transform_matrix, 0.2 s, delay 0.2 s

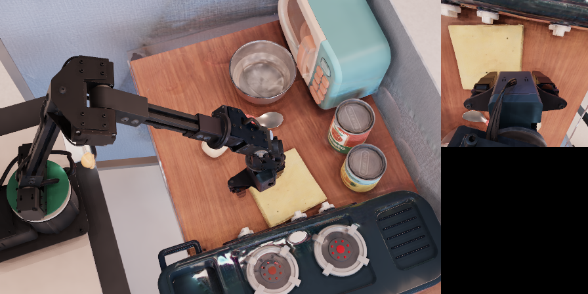R 330 -75 33, 3 -1 -100, -99 -14 -2, 50. Camera 156 -392 996, 13 38 -92, 94 -33 0
matrix: 0.139 -0.990 0.025 0.330 -0.990 -0.140 -0.013 -0.075 0.016 -0.023 -1.000 0.033; gripper: 0.050

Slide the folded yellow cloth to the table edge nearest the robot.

matrix: 0.148 -0.989 0.016 0.329 -0.989 -0.148 -0.010 -0.073 0.012 -0.014 -1.000 0.020
